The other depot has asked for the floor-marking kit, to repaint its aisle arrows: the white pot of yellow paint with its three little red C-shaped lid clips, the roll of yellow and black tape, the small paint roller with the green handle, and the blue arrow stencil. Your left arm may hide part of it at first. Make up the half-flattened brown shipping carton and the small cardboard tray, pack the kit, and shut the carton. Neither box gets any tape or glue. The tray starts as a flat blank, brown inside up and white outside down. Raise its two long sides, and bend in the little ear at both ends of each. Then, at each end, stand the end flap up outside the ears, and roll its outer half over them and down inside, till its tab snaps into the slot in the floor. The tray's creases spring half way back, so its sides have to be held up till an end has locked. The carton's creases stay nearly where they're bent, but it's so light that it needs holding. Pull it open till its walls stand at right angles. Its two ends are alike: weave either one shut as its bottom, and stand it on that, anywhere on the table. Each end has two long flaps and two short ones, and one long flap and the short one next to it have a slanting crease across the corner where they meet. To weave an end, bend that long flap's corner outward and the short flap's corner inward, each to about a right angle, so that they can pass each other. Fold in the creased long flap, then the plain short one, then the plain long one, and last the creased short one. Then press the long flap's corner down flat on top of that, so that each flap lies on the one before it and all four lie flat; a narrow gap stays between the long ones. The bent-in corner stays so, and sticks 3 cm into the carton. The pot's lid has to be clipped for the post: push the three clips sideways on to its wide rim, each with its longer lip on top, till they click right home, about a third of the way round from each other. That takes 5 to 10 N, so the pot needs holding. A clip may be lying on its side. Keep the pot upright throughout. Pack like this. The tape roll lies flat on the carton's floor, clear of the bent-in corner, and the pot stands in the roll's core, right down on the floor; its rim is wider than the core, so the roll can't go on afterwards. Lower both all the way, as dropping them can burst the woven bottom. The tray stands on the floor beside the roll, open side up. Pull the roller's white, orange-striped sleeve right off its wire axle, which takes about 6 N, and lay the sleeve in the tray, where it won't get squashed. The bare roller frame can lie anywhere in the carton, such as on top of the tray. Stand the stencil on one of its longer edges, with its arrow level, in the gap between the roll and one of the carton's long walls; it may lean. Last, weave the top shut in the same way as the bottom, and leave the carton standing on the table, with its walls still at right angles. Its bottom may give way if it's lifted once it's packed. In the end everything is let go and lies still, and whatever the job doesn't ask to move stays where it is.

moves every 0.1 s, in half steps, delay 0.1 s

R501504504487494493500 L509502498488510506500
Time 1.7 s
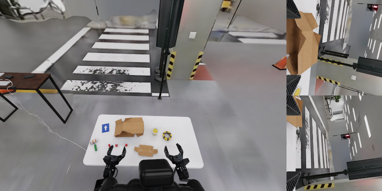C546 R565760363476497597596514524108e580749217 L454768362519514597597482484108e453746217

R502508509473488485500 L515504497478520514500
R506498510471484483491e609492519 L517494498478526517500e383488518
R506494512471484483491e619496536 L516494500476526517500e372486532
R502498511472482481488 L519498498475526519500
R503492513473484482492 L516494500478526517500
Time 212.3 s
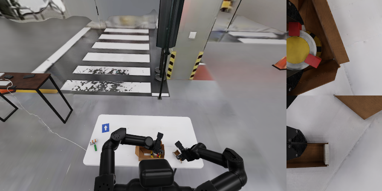C546 R592822350486597520582500557003e640698296 L537805359508598519593500463091e455709339

L500534500e503540488
L499526496
L498520500
L502520500
L500524500
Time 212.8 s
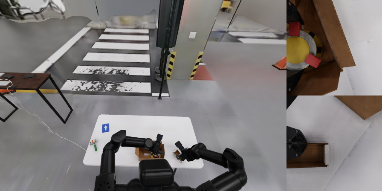C546 R592822350486597520582500557003e640698296 L538811359508598520593500464091e455715337

L498516498e500522492
L498512500e498524491
L498514498
L498516502
L498516502
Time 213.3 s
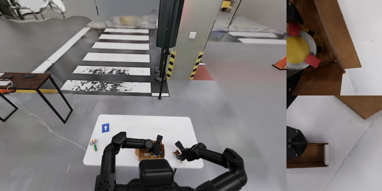C546 R592822350486597520582500557003e640698296 L538815359508598520593500463091e456719336

L498516500
L498510498
L498506498e499512496
Le499510496
hold
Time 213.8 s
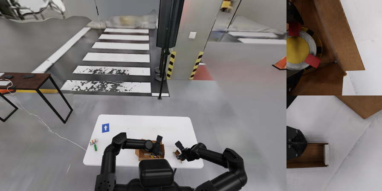C546 R592822350486597520582500557003e640698296 L538817358508598520593500463091e456720335

hold
hold
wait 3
R498470500 L500502502500500502514
R496440499 L500504502500500502509
R485422505 L502506500500500500507
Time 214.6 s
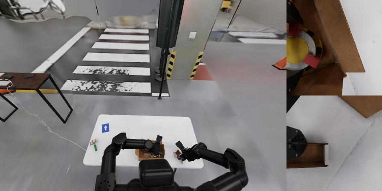C546 R594817349488597519583499556003e641696294 L537817359507598520593500464097e456719335

R482406506 L503456497
R484392507 L501408496
R483382511 L505378503e471468510
R483382511 L505380503e475468509
R473394510504502501498 L506384499
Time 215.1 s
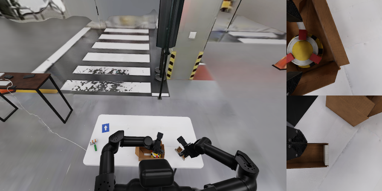C546 R592792349487597519583500556003e644690288 L537797359507598519593500464099e451714337

R463406510504504501498 L503382503
R449434509502506500498e493494523 L474426515505496497500
R438454512502508500498e488498534 L449468527509492496500
R446476504500506502498 L446496522507492497500e448468496
R445488506500510502498 L450504519505494497500e454468496
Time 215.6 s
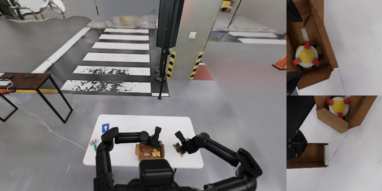C546 R581777351489597521587499550003e642687291 L530782362509597523595499468099e442707337

R435496506500512502498 L438510527506492499500
R425502503500512502498 L430516529507490497500
R445502498500508500498 L455512516505494497500
R445504498498508500498 L453514516504492499500
R434502501498512502498 L446516520505492497500
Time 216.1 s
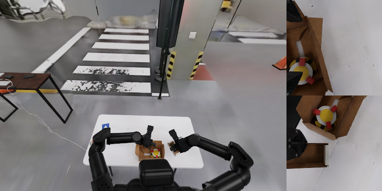C546 R568776354492597523592499539003e637686301 L517783369509595530597499474099e430704333

R424504499500512502498 L431520525507490497500
R445504498500508502498e478516534 L451514515505494497500
R444502495498508502498e475518535 L454514514503494497500
R432500503500512502498 L446514522505492497500
R421502502500512502498 L432520527507490497500
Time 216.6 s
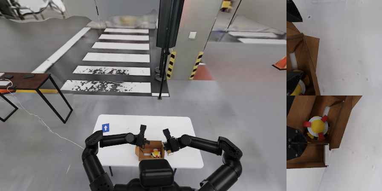C546 R552776355494597524596499529003e630688311 L502787376509593536598497481099e419705327

R445502498498508502498 L453516516504494499500
R445500500498510502498 L451514515504492499500
R437500506500514500498 L446514522505492497500
R421502502500512502498 L431520525505490497500
R445502500500510502498 L453514518504494499500
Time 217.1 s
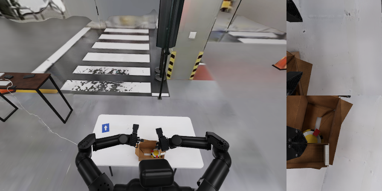C546 R537777356496597524598499519003e619691322 L488790382509590542599496488099e411705321

R447500500500510502498 L451516515504494499500
R438500502500512500498 L446518522507492497500
R423502503500514502498 L428522527507488497500
R444502502498510502498 L453516516504492499500
R447502500498510502498 L451516517504494501500e485512478
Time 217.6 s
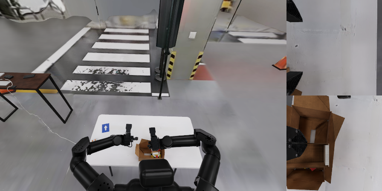C546 R523777358498597524600499509003e606693330 L474793388507588547600495495099e405705314

R437500504500514500498e434494530 L446518522506494499500e483514474
R424500501500514502498e421494531 L430522527506490499500
R448500504500510500498 L453516518504494499500
R479502501 L452514520504494499500
R494500499 L443518524506492499500
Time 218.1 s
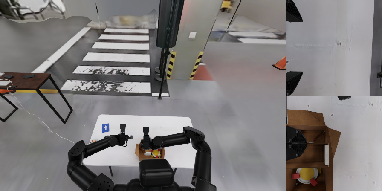C546 R511778359501597524600499499003e594693335 L462797394506585552600494499099e401707309

R497500497e495482503 L428524527508490502500
R497500495e493478503 L451520515504494501500
L451520515503494503500
R499500496 L445520524506494501500
R498500498 L431524525507492504500
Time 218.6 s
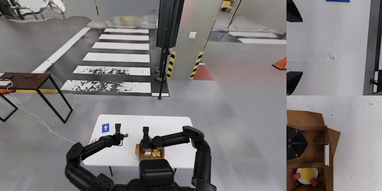C546 R511778359501597524600499499003e593691335 L448801400501582558600495505099e399708306

L449518515505494503500e495514487
L453520516504496501500e497516487
L446522522506494501500
L429524525507492504500
L453518516506494501500
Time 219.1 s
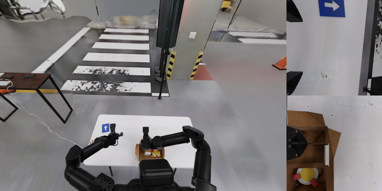C546 R511777359501597524600500499003e593691335 L433805406496578563600497509099e399710304

Re496488501 L451520517506494501500
Re496488501 L444522522506494501500
L433526524505494503500
L457518519505496503500
L455520518505494503500
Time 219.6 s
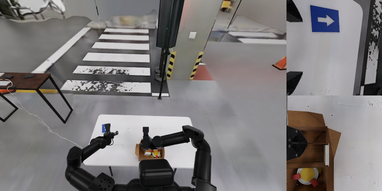C546 R511777359501597524600500499003e592690335 L419809412491574567599499515099e400713304

L450522523506494501500
L437526523505494503500
L455520516505496503500
L464518514504496501500e510522500
L468516513504496501500
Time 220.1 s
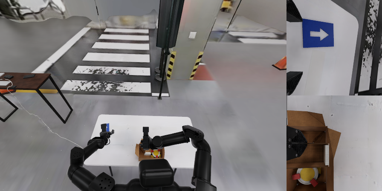C546 R511777359501597524600500499003e592690335 L407813417487570570598499519099e402716306

L468514513504496501500
L477512511
L481508510502498500500
L486506507
L490506506502498500500
